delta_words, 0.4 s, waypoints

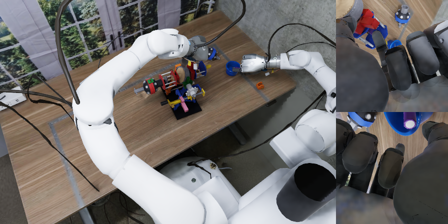R 377 1018 834, -23 79 57, 92 37 -15, 33, tips -60 -132 236, -57 -175 237, -24 -130 145, -1 -129 144, 15 -131 138. L 85 777 682, -36 82 45, 80 2 60, 27, tips -55 150 221, -55 186 221, -26 152 124, -7 162 127, 13 158 114. Camera 1093, 0 87 50, 100 0 0

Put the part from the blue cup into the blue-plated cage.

R right 5 down 5 away 16 tipaway 9 ccw 18 tipright 16 close 2t501499500i500500500r500500500l500500500 L right 0 open 2i500499500m500500500
